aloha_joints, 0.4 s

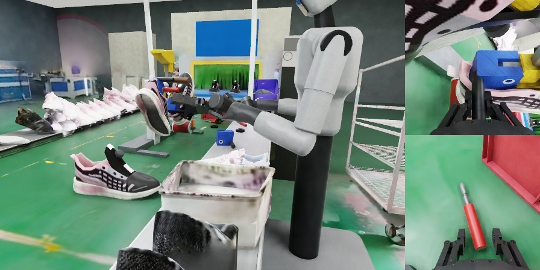R joints -1 24 6 -91 39 29 -30, 505 -494 -10, 73 -45 -52, -53 -85 -1, 38. L joints -13 9 21 -98 -84 20 24, 570 20 129, 82 -52 -25, -3 -47 88, 17. Camera 146 1144 328, 27 -93 -25, -96 -28 1
[-0.227, 0.162, 0.363, -1.705, -1.465, 0.350, 0.419, 0.23, -0.019, 0.419, 0.109, -1.585, 0.687, 0.506, -0.531, 0.52]

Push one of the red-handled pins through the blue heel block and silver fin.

[-0.227, 0.162, 0.363, -1.705, -1.465, 0.350, 0.419, 0.00, -0.016, 0.426, 0.105, -1.569, 0.691, 0.511, -0.517, 0.00]
